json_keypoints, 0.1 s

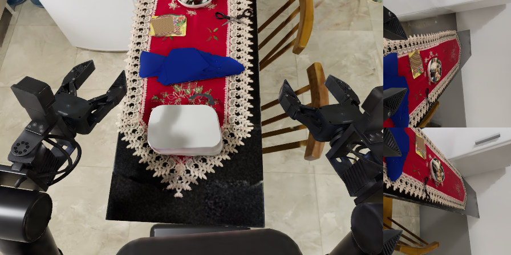R 456 -226 174, 92 24 -32, 19 -97 -17, 103. L 467 209 190, 90 -32 -28, -34 -94 -1, 75. Camera 150 0 700, 33 4 -94, 1 -100 -3
{"right": {"points": [345.4, -253.9, 211.5, 444.0, -166.2, 183.8, 467.4, -285.2, 163.4]}, "left": {"points": [358.9, 247.8, 223.3, 451.3, 164.3, 189.6, 483.6, 253.7, 190.4]}}

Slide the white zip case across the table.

{"right": {"points": [326.1, -268.8, 202.2, 420.5, -174.7, 181.9, 445.5, -288.6, 142.7]}, "left": {"points": [348.7, 264.5, 212.9, 428.2, 173.0, 169.4, 471.3, 256.1, 174.2]}}
